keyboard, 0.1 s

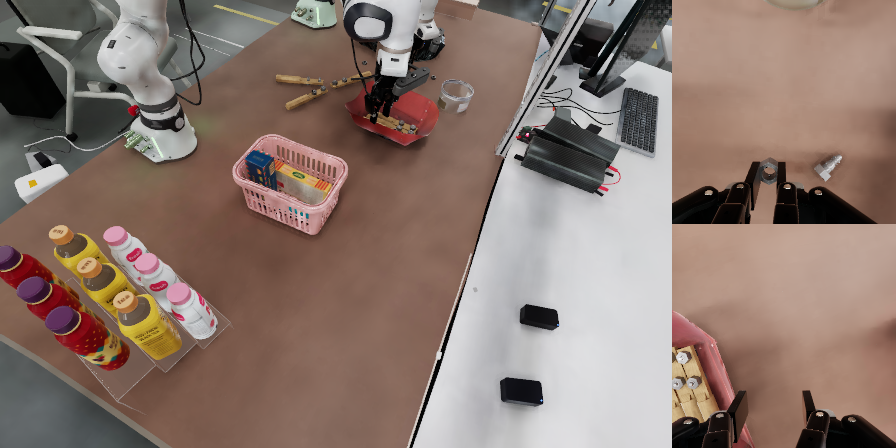R 174 673 906, -1 100 0, -74 -1 -67, 50. L 329 782 1334, -1 100 1, -36 1 -93, 19. Camera 852, 5 80 59, 100 -6 0

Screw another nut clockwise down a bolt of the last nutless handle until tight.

L> a27 r3 s1 q8 x19
